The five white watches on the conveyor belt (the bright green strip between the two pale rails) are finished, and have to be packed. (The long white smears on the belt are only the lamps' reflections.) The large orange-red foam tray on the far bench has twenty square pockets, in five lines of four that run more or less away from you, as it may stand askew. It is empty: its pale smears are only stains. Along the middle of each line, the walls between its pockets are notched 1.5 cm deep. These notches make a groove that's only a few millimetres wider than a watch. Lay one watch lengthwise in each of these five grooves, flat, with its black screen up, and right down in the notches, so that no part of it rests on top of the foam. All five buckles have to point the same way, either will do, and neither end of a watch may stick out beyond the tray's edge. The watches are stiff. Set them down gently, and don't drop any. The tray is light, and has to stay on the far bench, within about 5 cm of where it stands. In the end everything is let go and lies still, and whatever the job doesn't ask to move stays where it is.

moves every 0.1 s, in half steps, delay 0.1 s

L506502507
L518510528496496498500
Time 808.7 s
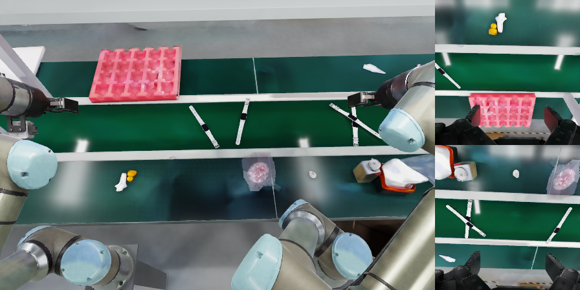C560 R608652371497588548400499496088 L391648365499587550400501497088

L541524560493492495500
L564540592492488494500
L590558614490484493500
L614578627487482494500
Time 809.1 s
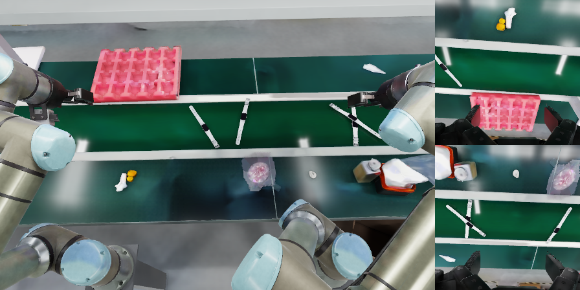C560 R608652371497588548400499496088 L399654377499589546400503492088

L636602632485478494500
L654624631486476496500
L669644623486474496500
L680662608487476499500
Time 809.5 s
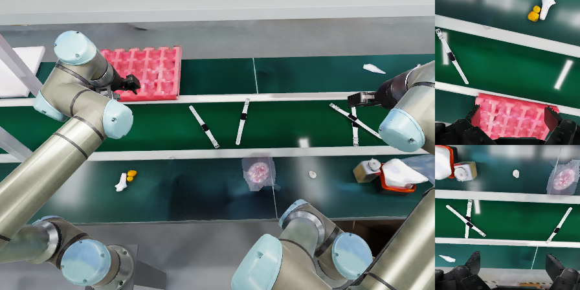C560 R608652371497588548400499496088 L425673401496593538403505477088

L682678587489476500500
L677686565491476500500
L665686542493476501500
L649680524494478504500
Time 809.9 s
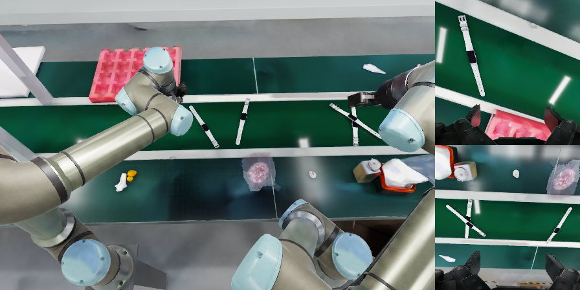C560 R608652371497588548400499496088 L458706416491595530407504462088

L627666510498480505500
L601642499498484504500
L572608495499488502500
L544566495499494502500
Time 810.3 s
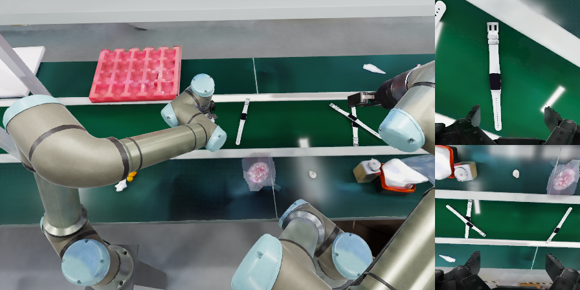C560 R608652371497588548400499496088 L480735418486595527413501451088

L521528498
L506506501
hold
hold
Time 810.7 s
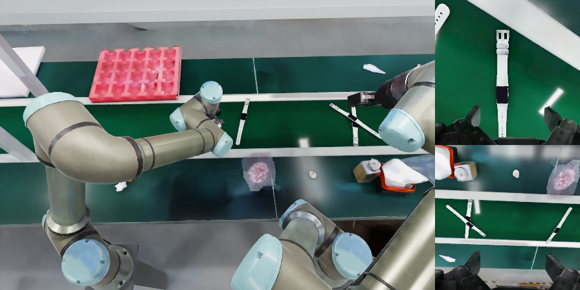C560 R608652371497588548400499496088 L484740417485595527413500450088

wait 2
L501508507500500500460
L504514515500500500460
L505520519498500499460
L505520518498500499476
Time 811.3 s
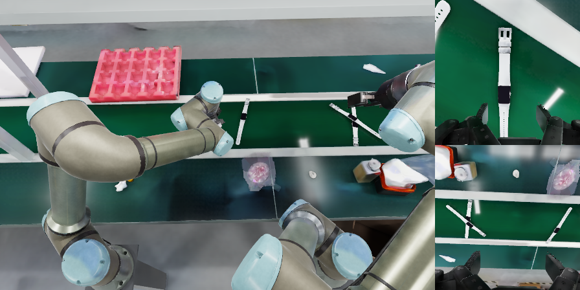C560 R608652371497588548400499496088 L484742419484595527413500450061

L502524514498500499492
L503524512
L502526510
L504526506
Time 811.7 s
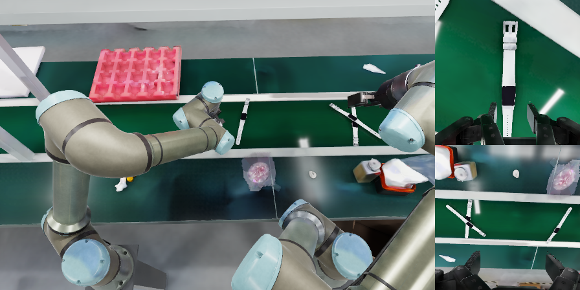C560 R608652371497588548400499496088 L485746422485595526414500450046

L501528503
L499528502
L498528499
L500526500
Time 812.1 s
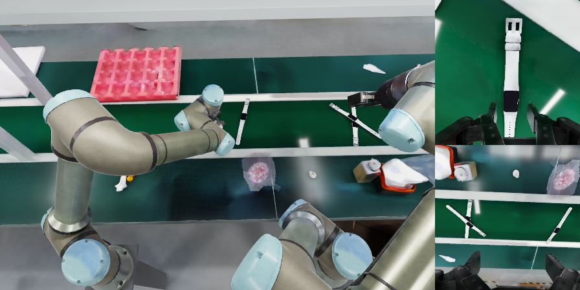C560 R608652371497588548400499496088 L485751422485595526414500450046

L500520500
L500516500
L499512497
L499510497
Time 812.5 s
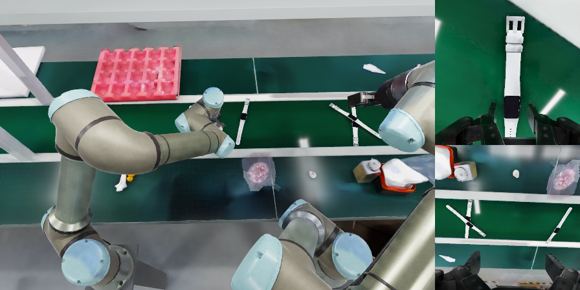C560 R608652371497588548400499496088 L485754423485595526414500450046

L499506497
L500504500
L500502500500500500460
L500502500500500500460
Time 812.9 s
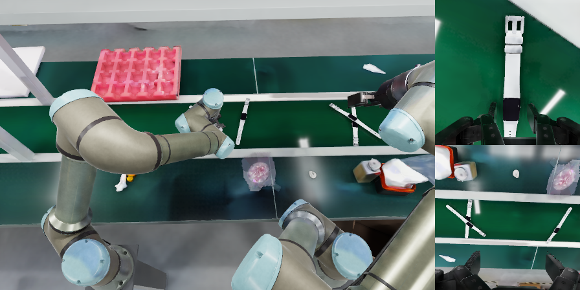C560 R608652371497588548400499496088 L485755422485595526414500450045

L500500500501500498460
L500500500500500500473
L500500500500500500478
L500500500500500500478
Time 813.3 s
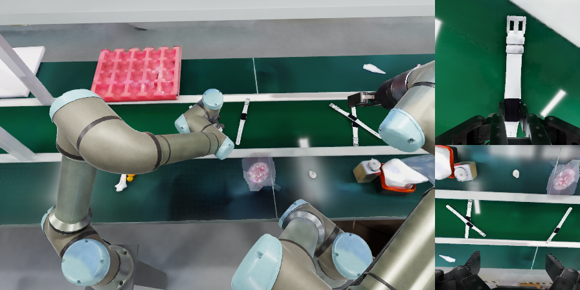C560 R608652371497588548400499496088 L485755422485595526414500450023

L500500500500500500478
hold
hold
hold
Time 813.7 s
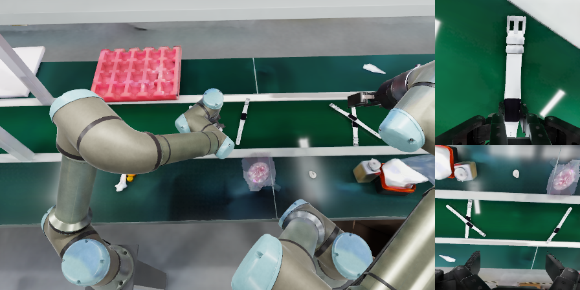C560 R608652371497588548400499496088 L485755422485595526414499450023

hold
L500488500
L500476500
L500466500
L502464501
L502464501
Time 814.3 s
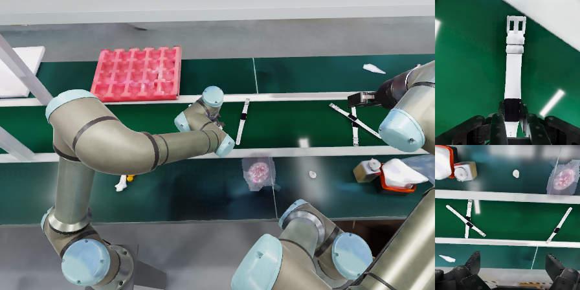C560 R608652371497588548400499496088 L485752422485595525414499450023

L502464501
L500464500
L500464500
L502476501
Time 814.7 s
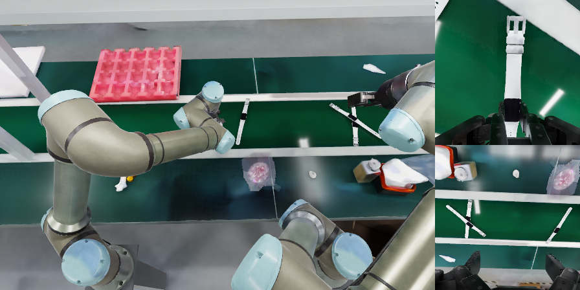C560 R608652371497588548400499496088 L485746422485595525414499450023

L502476501
L500472500
L500476500
L502488501
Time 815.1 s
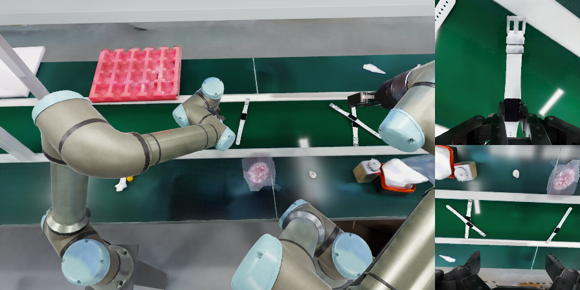C560 R608652371497588548400499496088 L485741422485595525414499450023

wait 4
L496498505
L486498522498504499490
L470496548498506499490
L451498572496510498490
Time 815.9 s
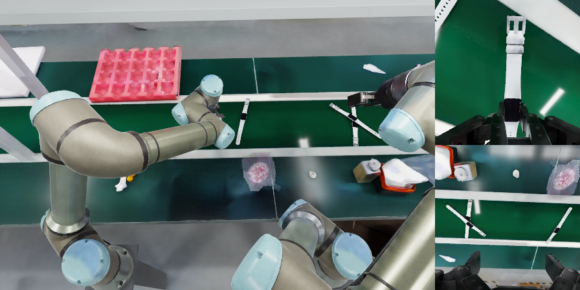C560 R608652371497588548400499496088 L484740425485596526413500451023

L433498593494510499490
L412496610494514499490
L391496623495516498490
L366494629495518496490
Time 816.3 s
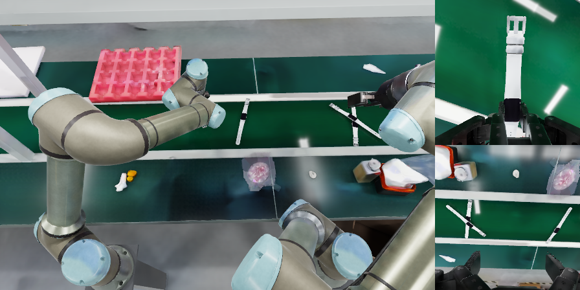C560 R608652371497588548400499496088 L471739442488596523409499458023

L346494635495518496490
L325494633496520498490
L308496627499522497490
L291494617501522498490
